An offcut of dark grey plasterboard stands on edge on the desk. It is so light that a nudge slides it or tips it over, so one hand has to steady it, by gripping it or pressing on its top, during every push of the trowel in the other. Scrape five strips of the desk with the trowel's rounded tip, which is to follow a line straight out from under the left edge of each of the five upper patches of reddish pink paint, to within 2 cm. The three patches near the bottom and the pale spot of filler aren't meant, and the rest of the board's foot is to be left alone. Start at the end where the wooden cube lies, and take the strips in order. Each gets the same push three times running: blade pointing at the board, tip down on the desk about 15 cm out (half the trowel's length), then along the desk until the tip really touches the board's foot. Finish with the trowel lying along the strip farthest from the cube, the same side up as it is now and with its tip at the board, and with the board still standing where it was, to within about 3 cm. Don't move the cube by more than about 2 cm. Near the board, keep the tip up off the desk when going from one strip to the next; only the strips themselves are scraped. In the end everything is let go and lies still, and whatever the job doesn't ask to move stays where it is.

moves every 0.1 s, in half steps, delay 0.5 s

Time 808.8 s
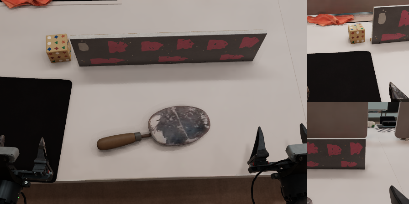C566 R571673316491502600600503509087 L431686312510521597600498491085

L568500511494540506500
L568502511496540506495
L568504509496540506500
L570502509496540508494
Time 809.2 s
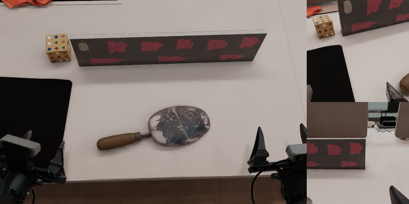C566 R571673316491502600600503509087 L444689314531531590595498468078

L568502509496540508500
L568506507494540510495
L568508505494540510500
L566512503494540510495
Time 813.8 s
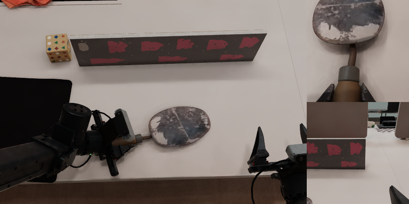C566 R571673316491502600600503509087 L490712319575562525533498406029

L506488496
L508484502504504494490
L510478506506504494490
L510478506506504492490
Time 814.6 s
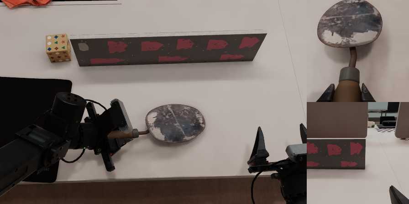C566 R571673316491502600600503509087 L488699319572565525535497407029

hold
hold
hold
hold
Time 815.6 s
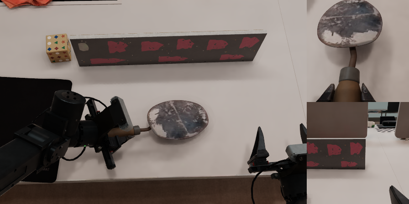C566 R571673316491502600600503509087 L489696319574562526535498406029

L476498501502450502490
L474498501502450502490
L472500505502448502490
L470500507504448504490
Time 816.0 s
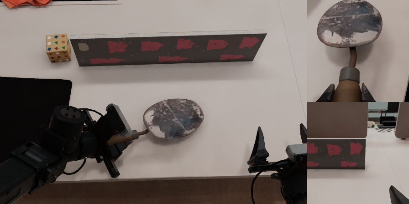C566 R571673316491502600600503509087 L488696316569562538550498413029

L466500508504448504490
L464500508504446504490
L462502508504446504490
L460502510504444506490
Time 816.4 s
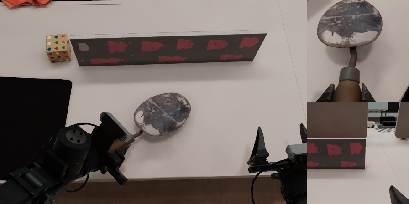C566 R571673316491502600600503509087 L486695313557563553570498429029

L459498514504444506490
L457496514506444506490
L455496514508444506490
L453498514508442508490
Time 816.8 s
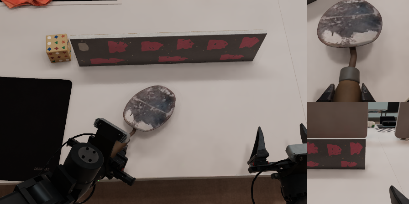C566 R571673316491502600600503509087 L483695311541563566586498448029

L453510514510446510490
L451522512512448511490
L455530512511464513490
L463528512513476513490
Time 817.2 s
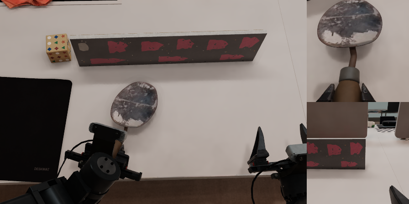C566 R571673316491502600600503509087 L481696311523565573596497472029

L470528509513486513490
L468534505511488515490
L466534500509490514490
L466530498509490514490
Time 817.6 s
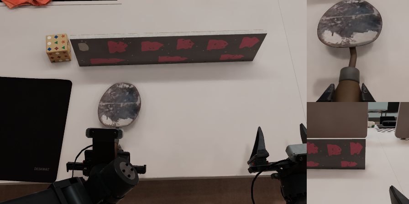C566 R571673316491502600600503509087 L478700311505566575600497496029

L468524499509490514490
L468522499509490514490
L466518498507490516490
L466514498507490516490
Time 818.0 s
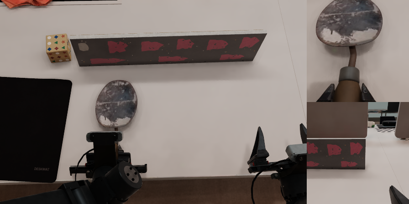C566 R571673316491502600600503509087 L478705312503563578600496500029

L466508500507490516490
L466506500507490516490
L466504500505490516490
L464504500505490516490
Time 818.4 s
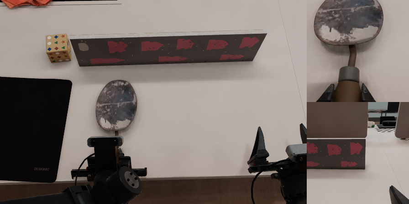C566 R571673316491502600600503509087 L478709312503561579600495500029

L464504500505492516490
L464504500505492516490
L470502501505492514490
L480498503506494510490
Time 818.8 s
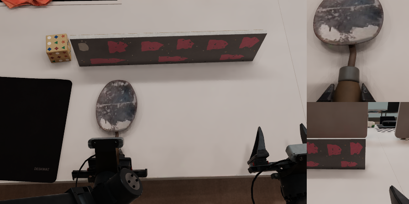C566 R571673316491502600600503509087 L478710312502561579600496500029

L488496503506496504490
L494494504
L498494504
L500494504
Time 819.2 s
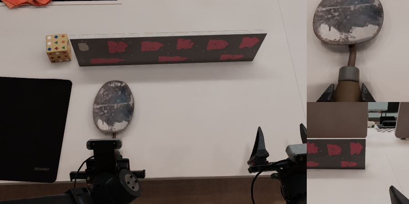C566 R571673316491502600600503509087 L476711311499561579600499502029

L500494504
L500496502
L500496502
hold
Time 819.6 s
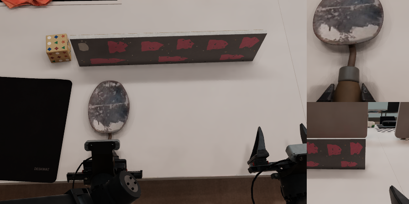C566 R571673316491502600600503509087 L474712311496560580600502503029

hold
hold
hold
L500500500498500500529
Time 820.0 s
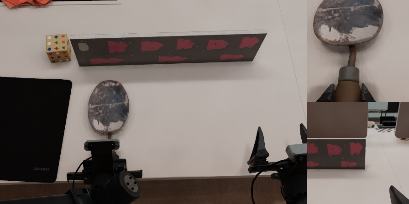C566 R571673316491502600600503509087 L474711311496559581600502504029

L500500500498500500529
L502504498498500500523
L502512492494504502506
L502512494494504502500
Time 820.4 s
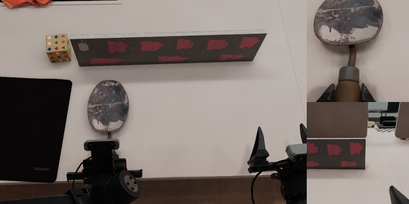C566 R571673316491502600600503509087 L474711312496558581600502504029

L502512494494502502500
L500508494
R486504499498500500500 L500476496
R472508499494500500500 L502444500
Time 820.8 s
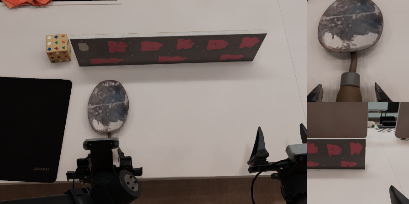C566 R571673316491502600600503509087 L474709312495556582600501505055

R458512500490504498500 L499418518504510498500
R450512500490506498500 L492412534508520502500
R440508497492508500494 L492418550514530503500
R434508499490510502494 L495426558516538503500
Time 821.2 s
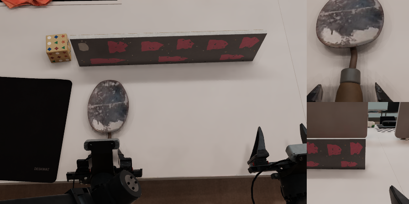C566 R570673316491503600600503509087 L474710312495558581600503504056

R426506499490512504493 L499434562518542501500
R420506500490510506500 L503438562518542501500
R410512500486510507494 L503440560518542499500
R402520498484508505500 L503438560520544495500
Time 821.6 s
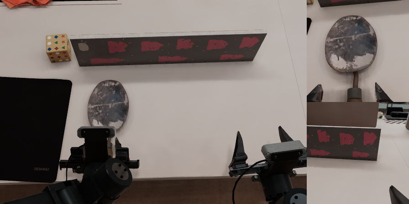C566 R560678315488511599599500512087 L474697315500557583600500500056

R398528495482508503494 L507438560520544493500
R398530495480508501500 L509440558520544493500
R398530495480508499494 L507446556520544491500
R400532495480508499500 L506448554520544491500
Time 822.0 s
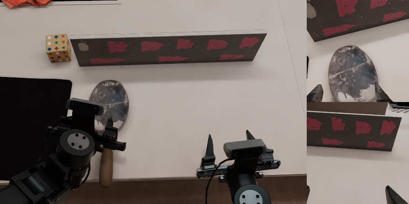C566 R542682315490523597599498510078 L471684328521549585597501475056

R400534494478506497494 L506454550519544489500
R400534494478506497500 L506456548519544489500
R398536491478504497494 L504462546517544489500
R400536492478504495500 L504464544517544489500
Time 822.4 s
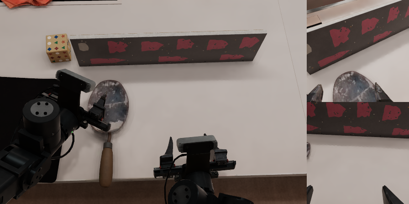C566 R519687314492535593600499509071 L469676340543539581588499453056

R410532492480502495495 L504472540517544489500
R422528492480502495500 L502478538515544489500
R448520494486502495500 L502484536513544489500
R472514495492502496500 L500486534513544487500
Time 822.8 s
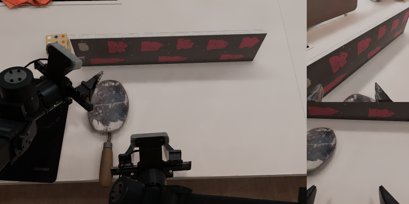C566 R497693314494548587600499507063 L468670351564529571574497433056

R492506496 L501492530511544486500
L499494530511544488500
R504496498 L499496530509544488500
R504496500 L497500528507544486500
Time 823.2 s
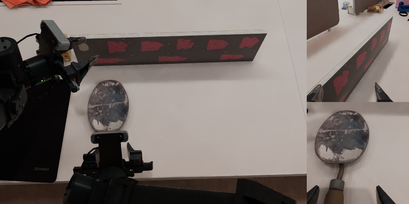C566 R478699313495559580600499506058 L467667361582519554555497417056

R506498500 L495500524503540488500
R504498500 L495498520502536490500
L498496510502526492500
L500498502500520494500
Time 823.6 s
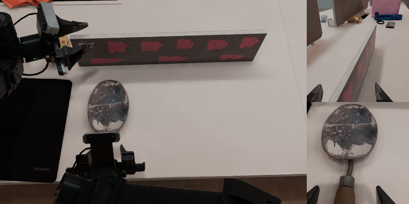C566 R475701312496562579600499506058 L466666370594510532533498406056

L500496496500512496500
L500494492502508498500
L500492494
L500494494
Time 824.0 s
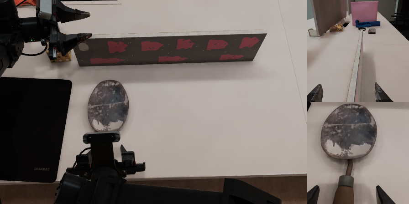C566 R476701312497562579600498506058 L465667376599502512512498401056

L500494494
L500496496
hold
hold
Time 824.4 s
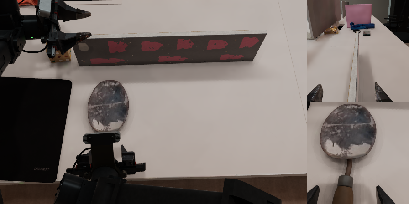C566 R476701312497562579600498506058 L465668377600500507507498400056

hold
hold
L500528500
L500554500
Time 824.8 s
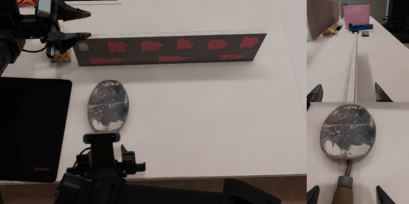C566 R476701312497561579600498505058 L465667377600499505505498400056

R494514502 L500576500
R486530501 L500578500
R486528501 L500550500
R490540502 L500540500
R492554502 L500540500
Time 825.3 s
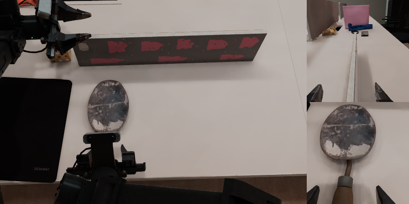C566 R476701312497561579600498505058 L465670376600499505505498400056

R496552500 L500538498
R498532500 L500526498
R494512502500500502465 L500510498502500500460
R496506502500500502465 L500504498502500500460
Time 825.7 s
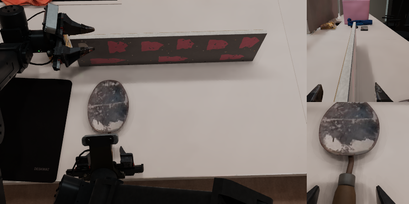C566 R475705312498561579600497505058 L465682376600499505505497400056

R498504500500500500479 L500504498502500500460
R500502500 L500502500502500500476
R500502502500500500495 L500504498500500500488
R500502502500500500495 L500502498498500500487
